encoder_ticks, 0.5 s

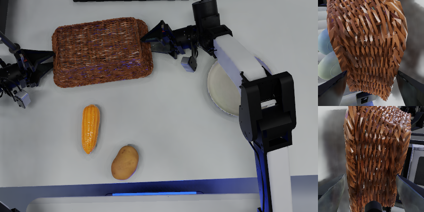R joints 16 143 107 -15 -65 -139, 497 -6 58, 2 94 -34, 0 34 94, 62. L joints 16 119 59 18 65 137, 455 270 59, 55 -78 -30, -8 31 -95, 63. Camera 130 -33 788, 24 0 -97, -2 -100 -1
2225,3673,3268,1882,1308,461,62,2234,3398,2717,2250,2786,3604,63

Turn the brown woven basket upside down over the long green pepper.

2241,3679,3369,1639,1438,314,61,2214,3353,2766,2024,2669,3795,61
